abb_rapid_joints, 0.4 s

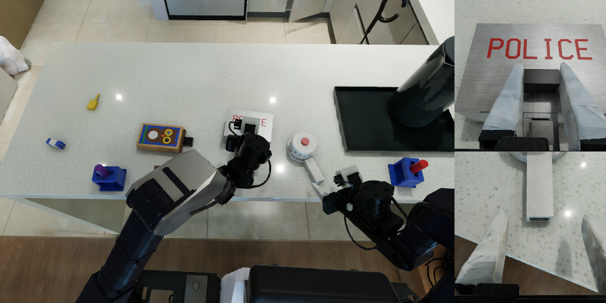R joints 26 113 -5 -74 -5 1, 303 -182 37, 74 32 -59, 39 -92 0, 58. L joints -43 133 -61 -49 35 -12, 439 31 65, 92 -11 -38, -12 -99 0, 26. Camera 72 74 691, 43 2 -90, 4 -100 0
T_ROB_R: MoveAbsJ [26.4,112.8,-5.2,-73.8,-4.5,1.1], vmax, fine, tool0;
T_ROB_R: g_MoveTo 57.6;
T_ROB_L: MoveAbsJ [-43.4,132.5,-61.3,-48.7,35.4,-12.2], vmax, fine, tool0;
T_ROB_L: g_MoveTo 25.8;

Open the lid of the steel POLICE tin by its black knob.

T_ROB_R: g_MoveTo 57.2;
T_ROB_L: MoveAbsJ [-41.8,128.4,-79.4,-11.1,30.3,-20.1], vmax, fine, tool0;
T_ROB_L: g_MoveTo 0.0;
